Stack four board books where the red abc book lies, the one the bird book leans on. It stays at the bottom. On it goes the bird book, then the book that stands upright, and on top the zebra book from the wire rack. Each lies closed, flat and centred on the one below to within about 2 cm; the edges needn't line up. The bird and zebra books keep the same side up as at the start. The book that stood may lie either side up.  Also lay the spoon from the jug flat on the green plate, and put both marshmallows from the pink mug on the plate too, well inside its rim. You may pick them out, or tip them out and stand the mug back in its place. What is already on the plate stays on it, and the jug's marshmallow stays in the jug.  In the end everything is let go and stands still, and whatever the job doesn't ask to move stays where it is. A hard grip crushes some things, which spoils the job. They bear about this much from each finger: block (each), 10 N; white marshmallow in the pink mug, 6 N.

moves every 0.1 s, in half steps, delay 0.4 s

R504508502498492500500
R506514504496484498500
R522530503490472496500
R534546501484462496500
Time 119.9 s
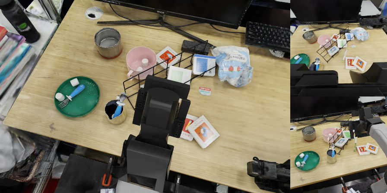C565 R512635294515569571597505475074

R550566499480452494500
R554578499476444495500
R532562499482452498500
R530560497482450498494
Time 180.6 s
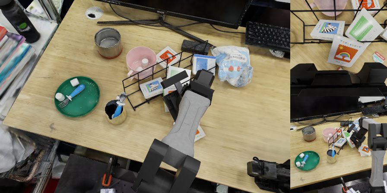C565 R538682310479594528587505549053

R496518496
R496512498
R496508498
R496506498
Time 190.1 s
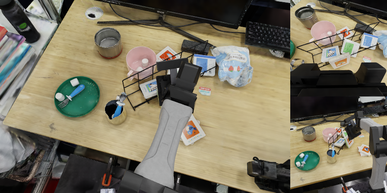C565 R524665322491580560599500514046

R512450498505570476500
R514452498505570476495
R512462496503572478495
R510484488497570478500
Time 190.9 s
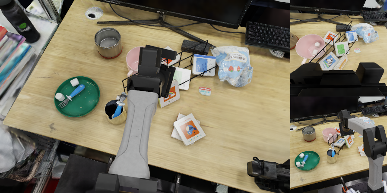C565 R516659328534577555591489460042

R505482472493564476495
R511480476495556478500
R517478476497548480500
R529480477496534482500
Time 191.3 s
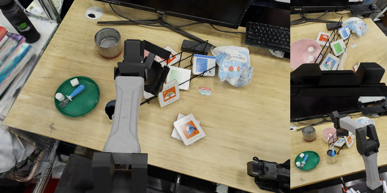C565 R511662330551576541575483436041

R535482479496524484500
R534482483496514486500
R536482487498510488500
R538484489498508488500
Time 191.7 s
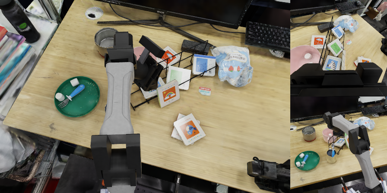C565 R509662333562573528558481421038

R538484489498506490500
R540488487498506490500
R542490487496508490500
R540488487496506490500
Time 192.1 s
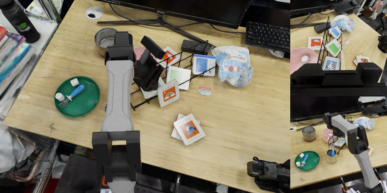C565 R509663333565572525554480418038

R536482489498506490500
R532482489498504490500
R530484489498504490500
R530484489498504490500
R530482489498504490500
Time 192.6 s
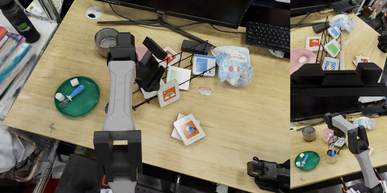C565 R511664333565572524553480417038

R528480491498504490500
R520482493498504492500
R510484494
R502486496
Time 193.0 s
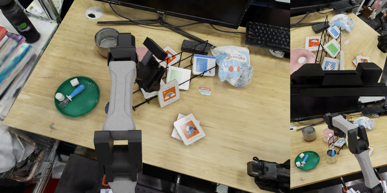C565 R511664333566572523552479417038

R498488496
R496490498
R496492498
R496496498
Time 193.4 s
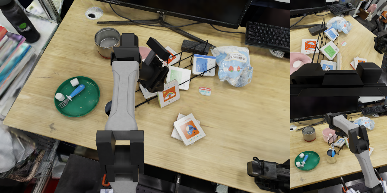C565 R515663332569569522549477416037

R496500498
R496502500
hold
R498502502
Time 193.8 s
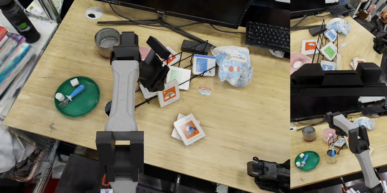C565 R515662332569569522549477416037

R498504502
R498504502
R498504502
R498504502
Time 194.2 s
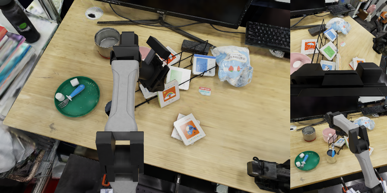C565 R515662331569569521549476416037

hold
R500504504
R502506506502498500500
R506510508
R510516510
R514522510
R520526510
R526528511
R530530511
R528530513
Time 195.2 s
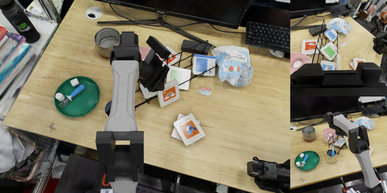C565 R515662332569569522550477417037

R526532513
R524532515
R524536513
R518532510
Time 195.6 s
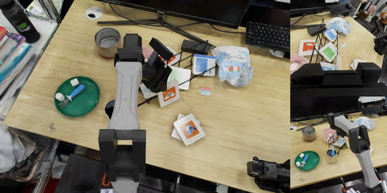C565 R518665332570568522550476417037

R516532510
R514534510
R514536508
R516540506496498504500
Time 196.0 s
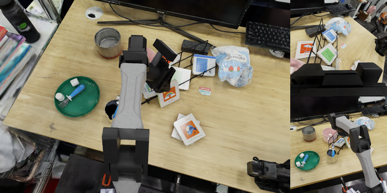C565 R522667333570568522549476416037

R516540504496498506500
R514540504496498506500
R510538502496500506500
R506538500496498504500
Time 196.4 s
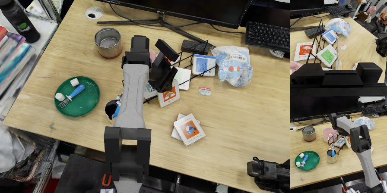C565 R523668334571567523549477416037

R504538502496498504500
R502536502496498504500
R502530504
R502530502
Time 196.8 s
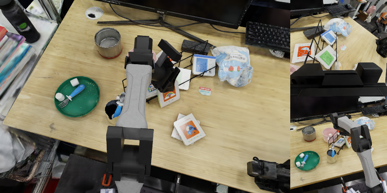C565 R525668335571567523549477416037

R502528502
R502522500
R502512500
hold
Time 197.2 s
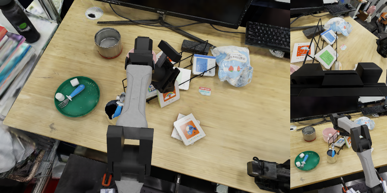C565 R525669335570567523549477416037

hold
R500494500
R500494500
R500494500
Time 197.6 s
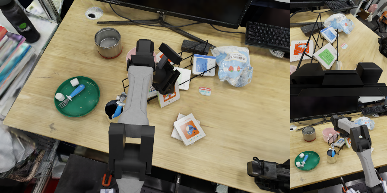C565 R526673334569569522550476417037

R500494500
R500494500
R500496500
R500494500
R500496500
R500496500500500500495
R500496500500500500495
R500496500500500500494
R500496500500500500494
R500496500500500500495
R500496500500500500494
